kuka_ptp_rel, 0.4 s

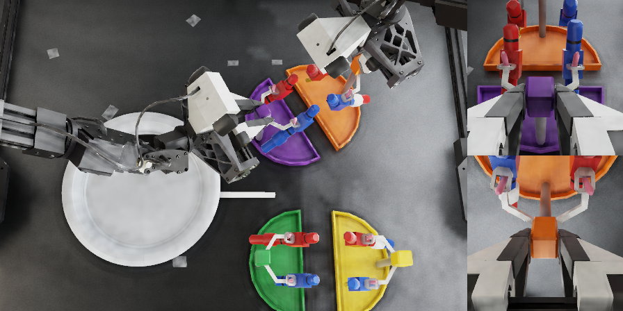R joints -36 -1 27 -1 64 -65, 190 -197 120, 0 0 -100, 87 50 0, 20. L joints 2 18 32 126 30 -143, 106 -44 116, 43 -78 -45, -87 -49 0, 20. Camera -160 2 802, 28 0 -96, 0 -100 0

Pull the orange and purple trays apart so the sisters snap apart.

R: PTP_REL {A1 -0.96, A2 -0.35, A3 0.41, A4 0.01, A5 -0.06, A6 -0.98}
R: GRIP(0.0)
L: PTP_REL {A1 -0.48, A2 -0.72, A3 1.12, A4 -0.13, A5 0.48, A6 -0.26}
L: GRIP(0.0)
